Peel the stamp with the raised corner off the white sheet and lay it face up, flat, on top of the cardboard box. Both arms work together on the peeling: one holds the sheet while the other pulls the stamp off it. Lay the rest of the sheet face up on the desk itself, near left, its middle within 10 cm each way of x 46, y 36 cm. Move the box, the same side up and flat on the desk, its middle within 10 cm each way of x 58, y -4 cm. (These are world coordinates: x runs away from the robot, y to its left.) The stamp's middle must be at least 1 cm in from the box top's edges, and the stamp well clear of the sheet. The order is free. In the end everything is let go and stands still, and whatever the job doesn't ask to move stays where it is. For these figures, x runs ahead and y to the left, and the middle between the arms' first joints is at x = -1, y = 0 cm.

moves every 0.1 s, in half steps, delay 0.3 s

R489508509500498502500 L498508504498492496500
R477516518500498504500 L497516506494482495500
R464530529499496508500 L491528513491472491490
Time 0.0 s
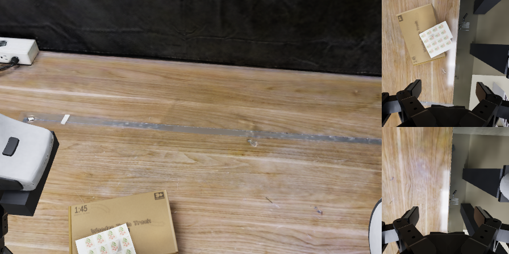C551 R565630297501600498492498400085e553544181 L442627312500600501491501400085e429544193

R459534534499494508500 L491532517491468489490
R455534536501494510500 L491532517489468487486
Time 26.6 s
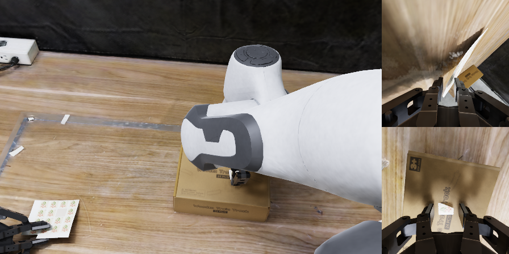C551 R525684369500600500505500400039e543558270 L424696340583541539496436576019e406561281

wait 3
R500490500 L489500491
R500480500 L479500484
R500468500 L464500473
R500462500 L457500467
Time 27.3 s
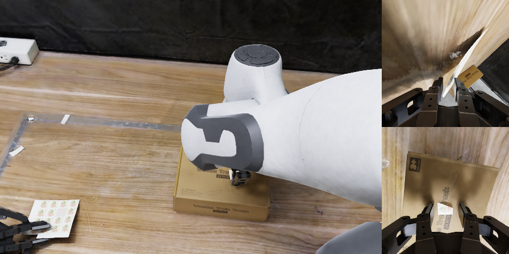C551 R525683369500600500505500400039e543557270 L424696340583541538496436576019e406561281

R510454495 L455486468500500500505
R519446490 L457472471500500500505
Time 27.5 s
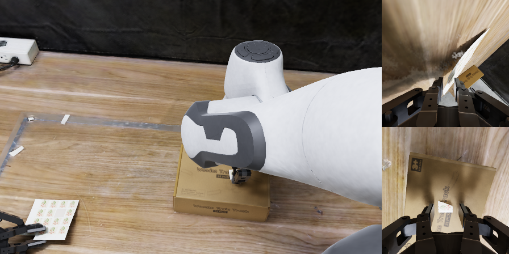C551 R525681369500600500505500400039e543556269 L421696338583541538496436577019e405561281

R541436483498500500512 L468442479500500500517
R552432476498500500512 L478424480500500500514
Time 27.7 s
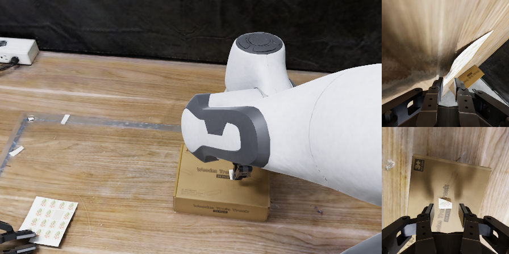C551 R526676369500600500505500400039e544554267 L416696335583541539496436576019e403561280

R560432473500500500518 L485416483500500500524
R554434473500498502509 L483420483498500500516
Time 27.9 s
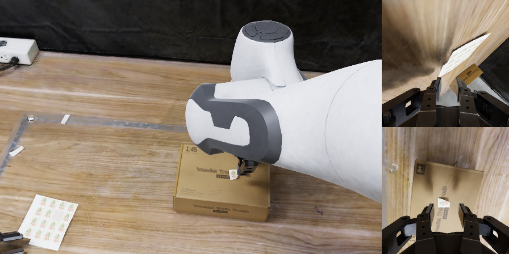C551 R528670368501600500505500400041e545552263 L412693332583541539496436576025e402559277

R529466484500498502509 L491456489498500500513
R508492497 L498488494500500500507
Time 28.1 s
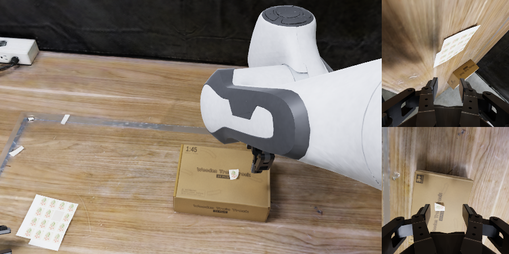C551 R535662365501600500505500400051e548548259 L410684331583541539496435576036e404554271

R492512503 L506508498
R494506504 L502504502
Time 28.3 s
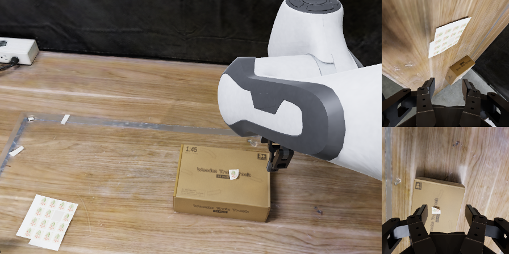C551 R541655362500600500505500400060e551545254 L407675329583541538496436577051e406549266

L498496504
hold
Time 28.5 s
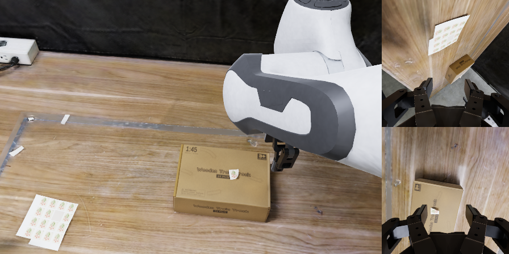C551 R540656362500600500505500400060e551545253 L408676329583541538496436577051e406549265

hold
hold
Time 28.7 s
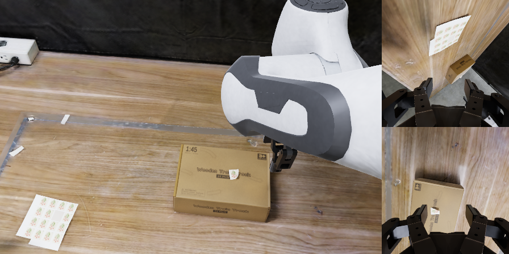C551 R540656362500600500505500400060e551545254 L408677329583541538496436577051e406549265

hold
hold
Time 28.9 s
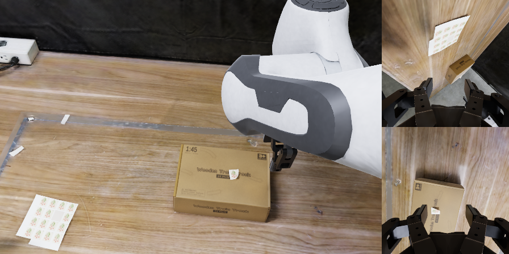C551 R540656362500600500505500400060e551545254 L408676329583541538496436577051e406549265

hold
hold
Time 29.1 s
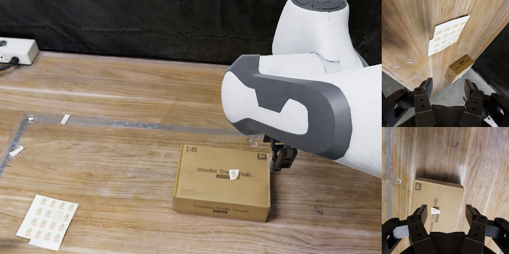C551 R540656362500600500505500400060e551545254 L408676329583541538496436577051e406549265

hold
hold
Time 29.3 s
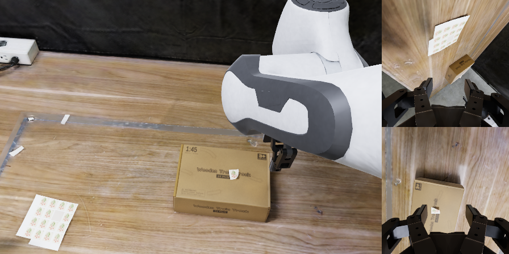C551 R540656362500600500505500400060e551545254 L408676329583541538496436576051e406549265

hold
hold
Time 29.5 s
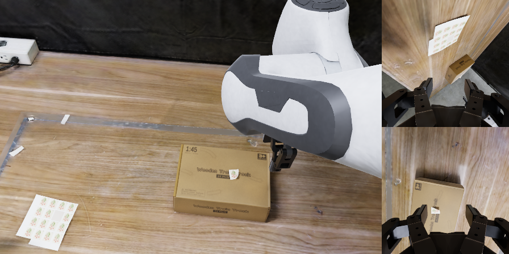C551 R540656362500600500505500400060e551545254 L408676329583541538496436576051e406549265

hold
hold
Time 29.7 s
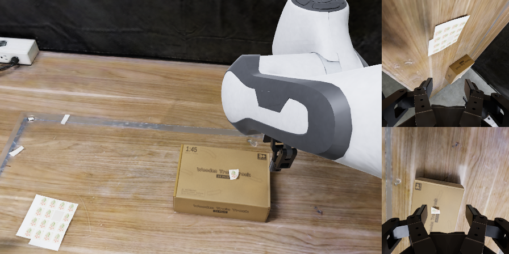C551 R540656362500600500505500400060e551545254 L408676329583541538496436576051e406549265

hold
hold
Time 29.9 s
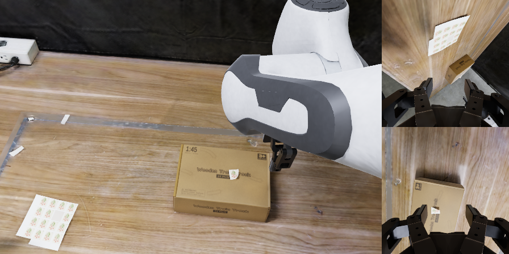C551 R540656362500600500505500400060e551545254 L408676329583541538496436576051e406549265

done
